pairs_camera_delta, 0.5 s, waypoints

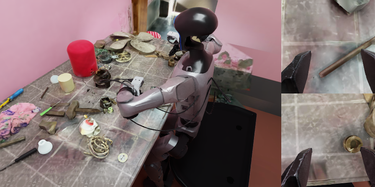R 190 -251 1181, -45 47 76, 44 -62 65, 60. L 5 24 996, 40 20 90, 88 18 -43, 59. Camera 769, 0 -72 -69

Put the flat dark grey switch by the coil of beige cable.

R: position x=+0 y=+0 z=+0 rotation rx=+0.0 ry=-0.1 rz=+0.0 grip=+1 | L: position x=+50 y=-58 z=+30 rotation rx=-2.1 ry=+14.9 rz=+38.2 grip=+1
